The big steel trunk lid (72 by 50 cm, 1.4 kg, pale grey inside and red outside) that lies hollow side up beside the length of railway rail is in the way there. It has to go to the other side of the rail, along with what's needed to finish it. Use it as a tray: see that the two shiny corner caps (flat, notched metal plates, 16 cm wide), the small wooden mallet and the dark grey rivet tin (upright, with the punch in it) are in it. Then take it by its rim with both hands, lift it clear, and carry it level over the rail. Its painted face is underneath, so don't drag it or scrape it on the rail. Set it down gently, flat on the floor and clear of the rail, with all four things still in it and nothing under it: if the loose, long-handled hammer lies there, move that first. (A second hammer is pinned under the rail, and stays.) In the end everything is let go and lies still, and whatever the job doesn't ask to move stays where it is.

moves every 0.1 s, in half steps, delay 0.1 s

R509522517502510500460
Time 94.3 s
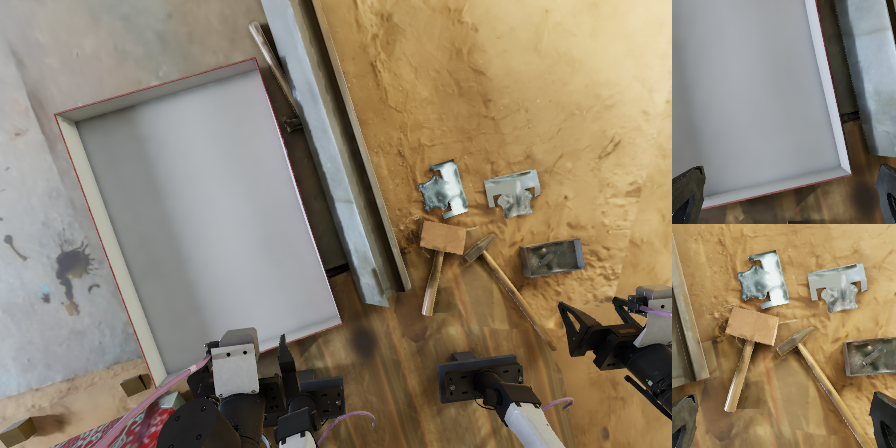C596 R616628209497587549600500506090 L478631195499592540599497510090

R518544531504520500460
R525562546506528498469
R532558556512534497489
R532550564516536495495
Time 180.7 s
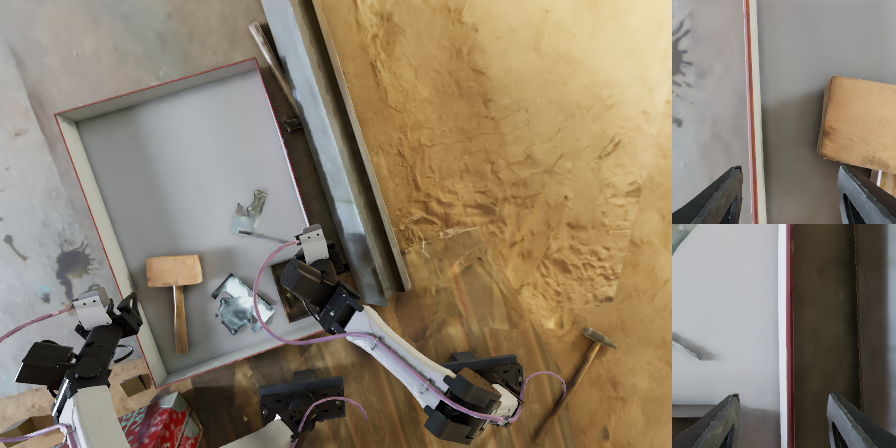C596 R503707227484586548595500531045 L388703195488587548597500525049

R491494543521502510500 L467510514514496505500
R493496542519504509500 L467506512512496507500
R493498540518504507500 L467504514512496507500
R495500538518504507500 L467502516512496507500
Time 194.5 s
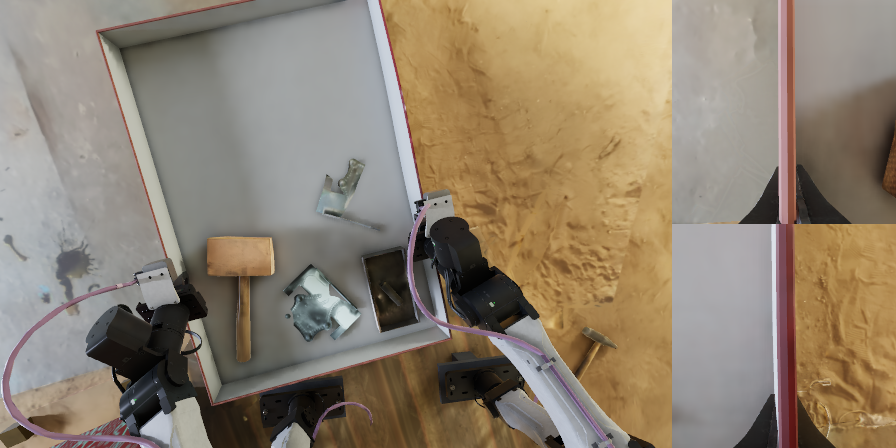C596 R560670244487585551597501523002 L438673214490587547597498524002

R576522527 L573516521
R574522529 L571514521
R574520529504498502498 L571512521
R572518531506496504498 L569512521500496506499
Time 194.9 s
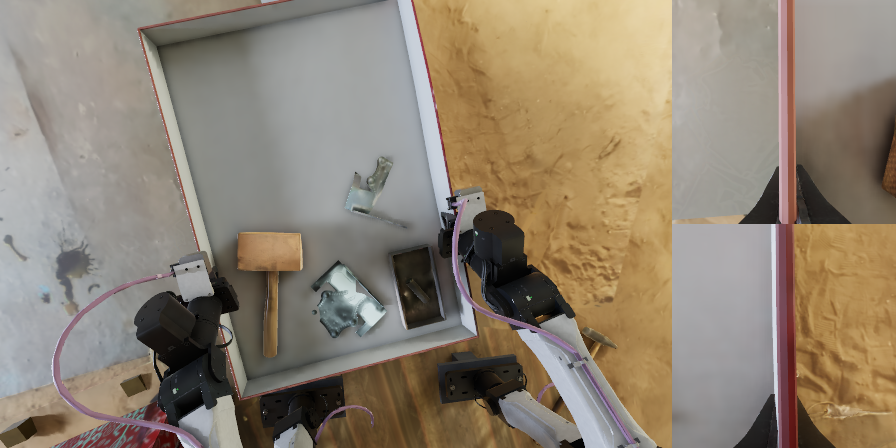C596 R575671245488586550598501521002 L453673217492588546597498522002

R572518533506498504498 L567510523500496506499
R574518533506498504498 L567510523499496508499
R572518535508498505498 L566508525499496508498
R574518533508496505498 L567510521499496508498
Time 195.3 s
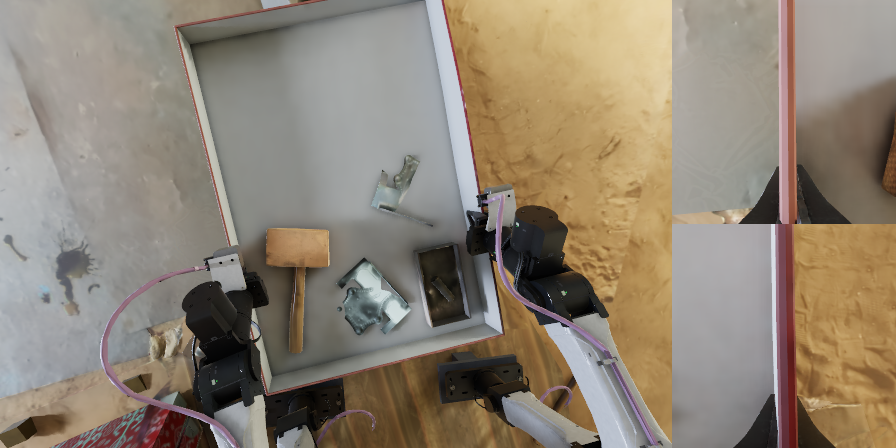C596 R589671246489587549598501520002 L467674219493589545598497521002

R576516531508496505498 L567510521499496508498
R576516533508496505498 L567510519501494508498
R576516533508496505498 L567508517501494510498
R574516531508496507498 L565508517501494510498
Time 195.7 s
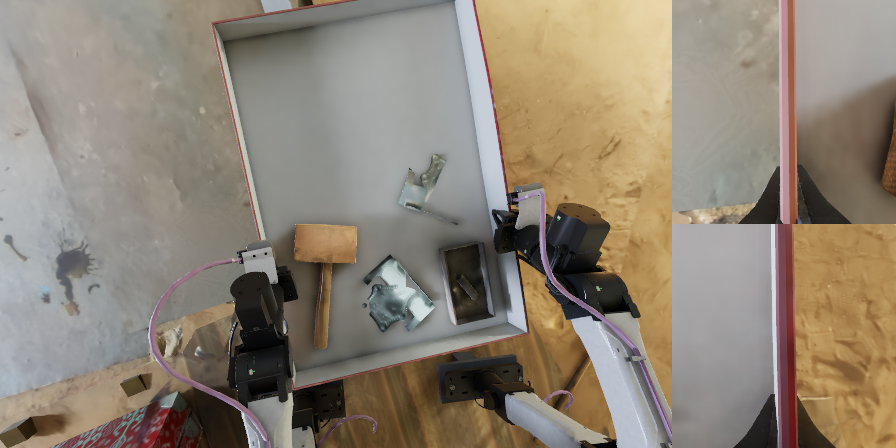C596 R604672246490587548598501518002 L481674221494589545598497519002

R574514533508496507498 L565506519501494512498
R574514535508496507498 L563506518501494512498
R576514537508496507498 L565506519501494514498
R575514541510496507498 L565504523501494514498
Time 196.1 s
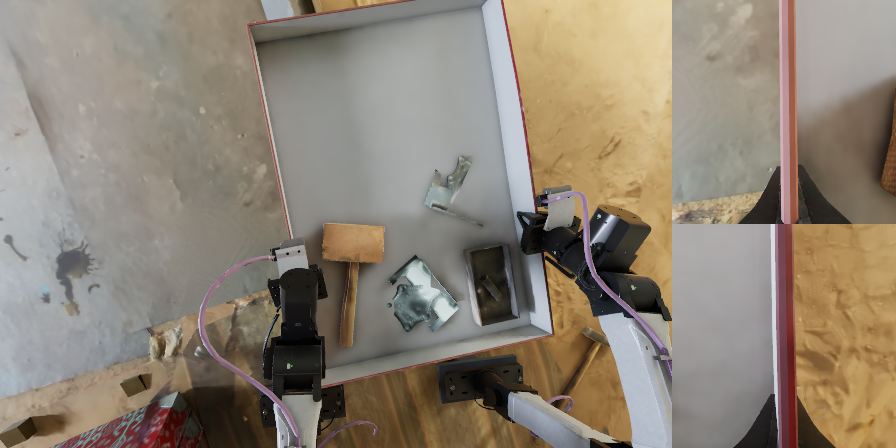C596 R618672244491588547599501517002 L495675221496590544598496518002

R575512547510496507498 L564502529501494514498
R577516551511496509498 L566502537503494516498
R578520556511496509498 L565502541503494518498
R580524556511496511498 L567506539505494518498
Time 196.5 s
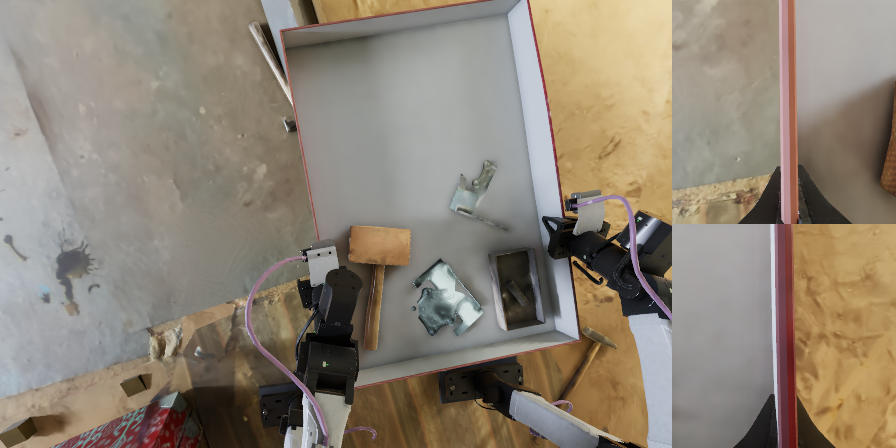C596 R632671242493589546599500516002 L509674220498591542598495517003

R580524556511496511498 L568508535503492518498
R578524554511494511498 L566508535503492518498
R579526552511496511498 L568508535505494520498
R581526552513496511498 L568508533505492520498
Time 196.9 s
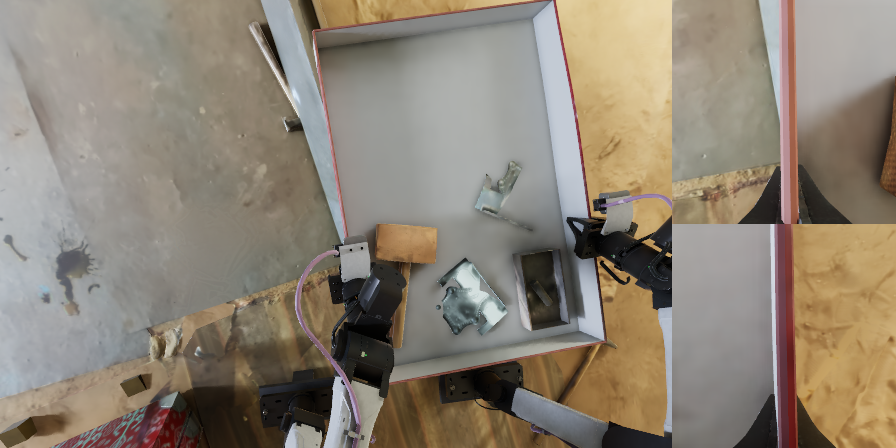C596 R647672241494590544599500514002 L524675221499591541599494515003

R581528552513494511498 L568508531507492521498
R583532552515494511498 L568510531507492521498
R581534552515494511498 L568514529508492523498
R581538552515494511498 L566516529508492523498
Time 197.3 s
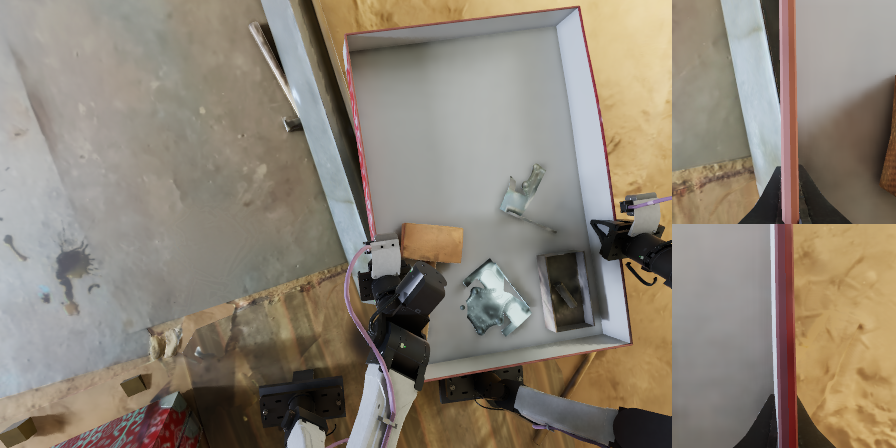C596 R662672240495591542599499512002 L538676221500592539599494514003

R581540552517494511498 L566520527510492523498
R581544552517494513498 L566522527510492523498
R579546552519494513498 L564524527512492523498
R577556549519494513498 L562530526512492525498
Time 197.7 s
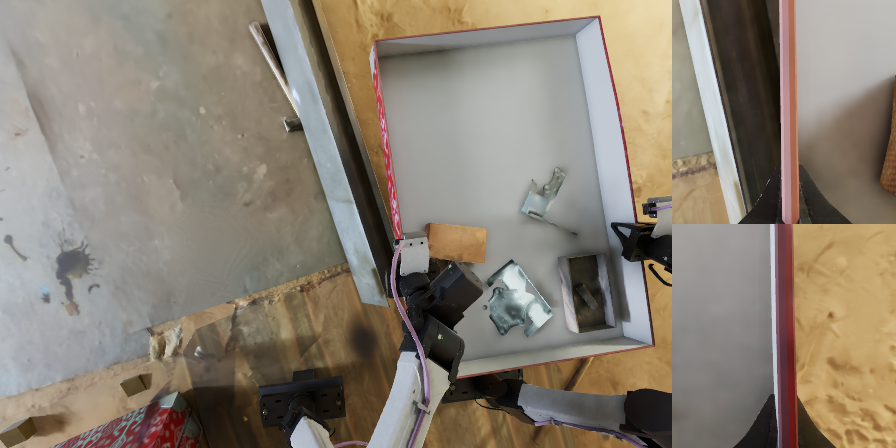C596 R676675238496592540599499511002 L552678221501593536599494512003

R573564549519494513498 L558538524514492525498
R571570549521494513498 L554544524514492525498
R567578551521494513498 L551554522514492525498
R563584550523494516498 L548558523516492525498
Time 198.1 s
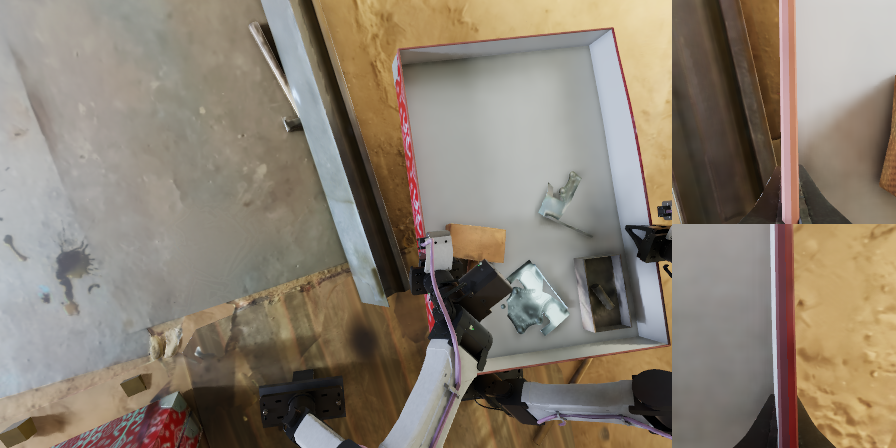C596 R690680236497592538599499510002 L566684220502594534599494511003

R561588550523494516498 L546562523516492525498
R549596551525494514498 L534572524518492525498
R538604553527494514498 L524580526520492525498
R528604554529494514498 L514582529522492526498
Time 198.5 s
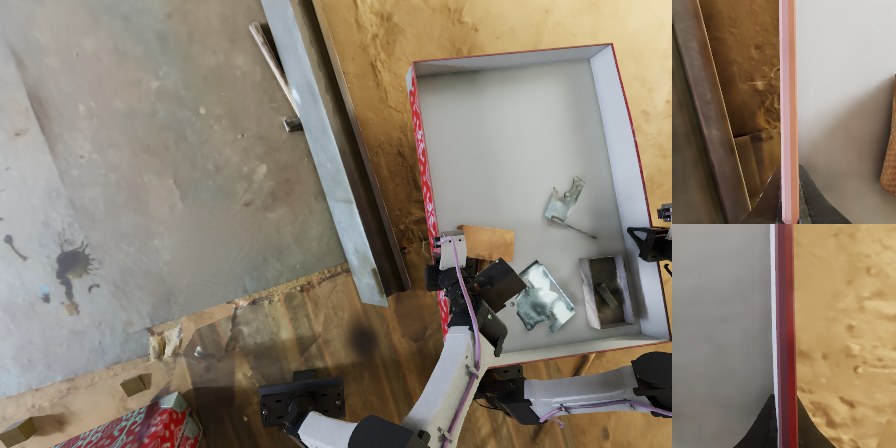C596 R700690233497593536600499509002 L576693219502595532599494511003

R516584561529494514498 L502562532522492526498
R505576567531494514498 L492558535524492524498
R499566568531492512498 L485552537524492524498
R497562570533494512498 L483550539526492524498
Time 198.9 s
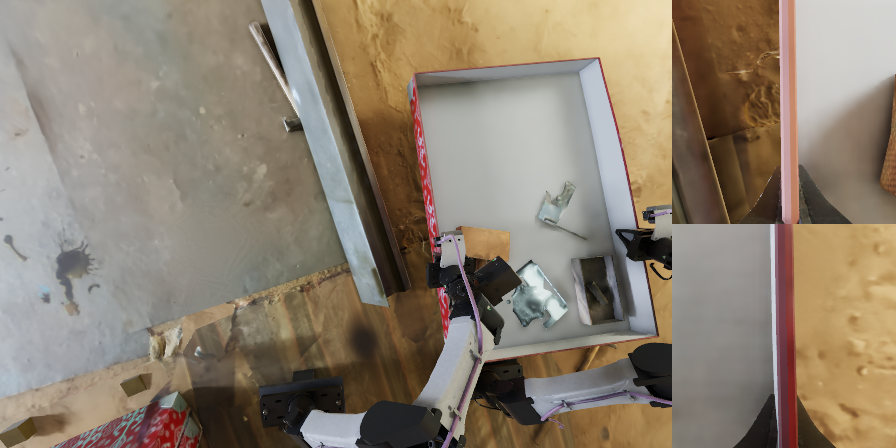C596 R704701232496594534600500509002 L580703218502595530599495511003

R495566568533494512498 L481554537526492524498
R493566566531492514498 L478548533524492524498
R490566563531492514498 L474546530524492526498
R486566561531492516498 L472542528524492526498
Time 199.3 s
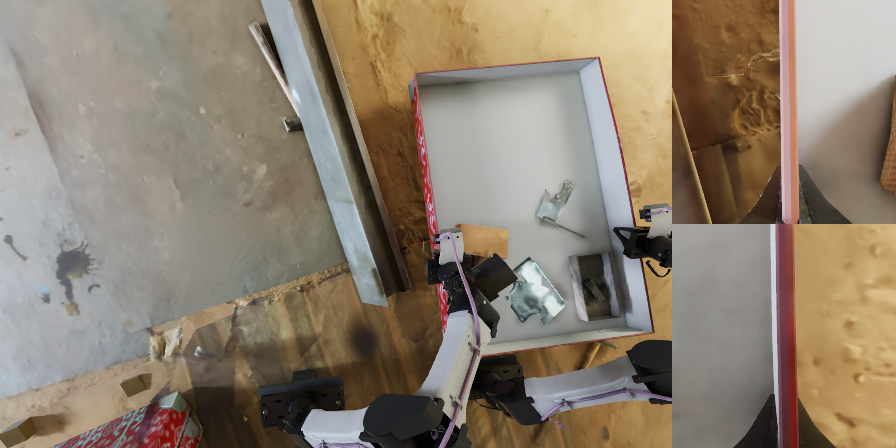C596 R705704233498594535600499509002 L581707219502595531599494510003

R486564559531492514498 L472544528524492526498
R486564559531492514498 L472544526524492526498
R484566559529492514498 L470546526524492526498
R482570557529492516498 L468546524522492526498
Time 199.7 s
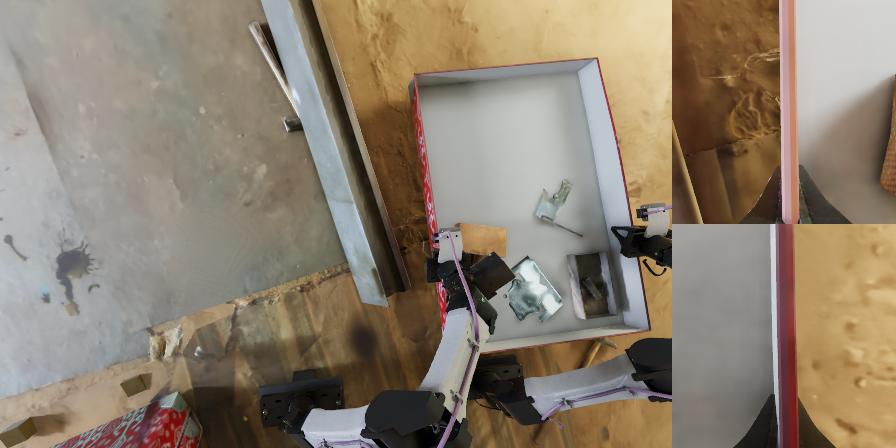C596 R706706233498593536600499509002 L582709220503595532599494510003

R480568555529492516498 L466542522522490526498
R480564555529492516498 L464538522522490526498
R480558555529492516498 L464534522522492526498
R480556555529492516498 L466530522522492526498
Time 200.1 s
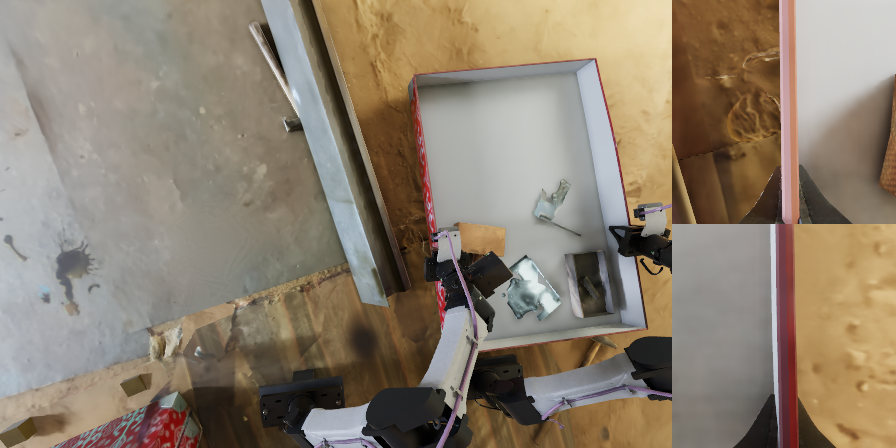C596 R706707234498593536600499509002 L582711220503595532599493510003

R480556555529492516498 L466530522522492526498
R480556555529492516498 L464530522522492528498
R480550551527494516498 L464526522522492526498
R481534547525494514498 L467516518520492523498
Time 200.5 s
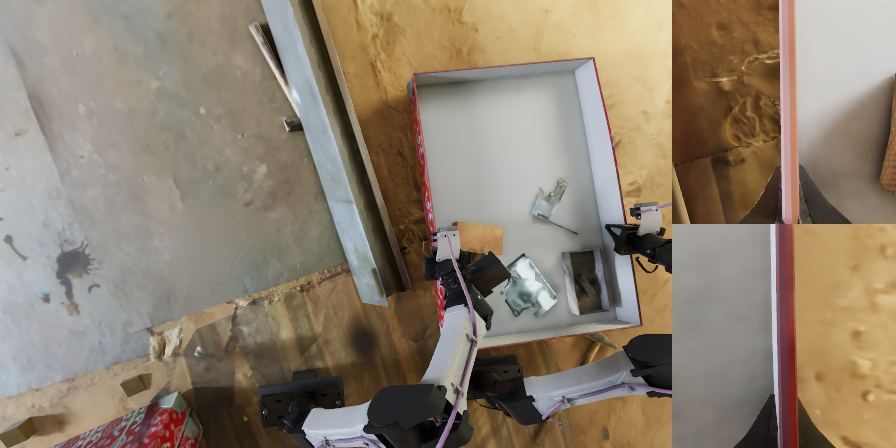C596 R706712235496593538600500510002 L582714220501594533599495511003

R485510541523496512498 L469502518519492521498
R489488537522496508498 L470490522517494519498
R494476536522498506498 L474486522517494517498
R494474530520498505498 L475488520515496515498
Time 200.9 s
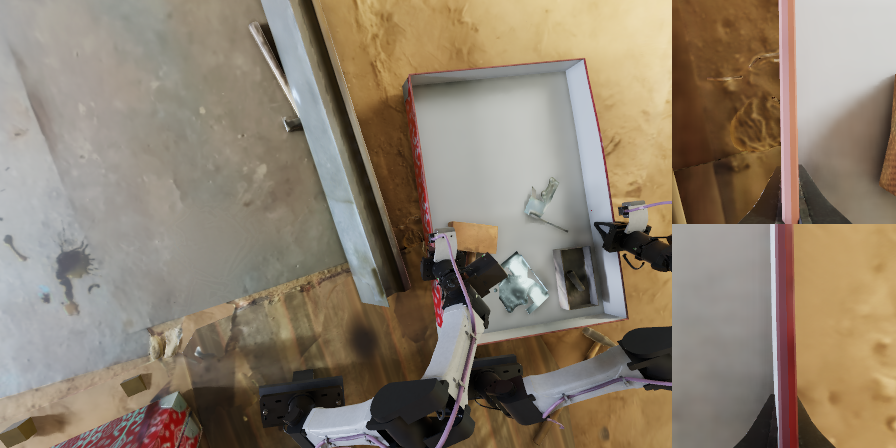C596 R705717236493591540599503511002 L581716220498593536599498512003

R492478524516498505498 L475490514511496515498
R493482518510498505498 L473492510507496515498
R493484512508498505498 L476496504503496512498
R494486506 L476498500501496512498
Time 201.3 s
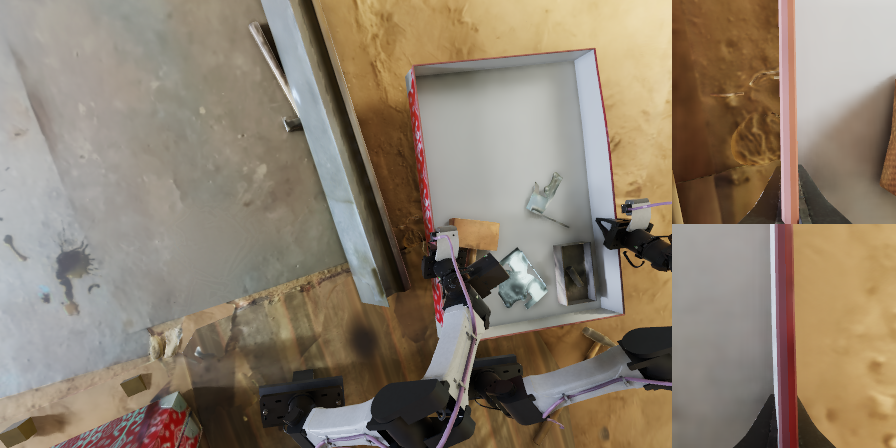C596 R705716239492589546599503511002 L581715222497591541599498512003

R494486504 L478498498499496512498
R496488502 L480498499499498510498
R496490500 L480500497497498510498
R496490500 L484502495497498508498
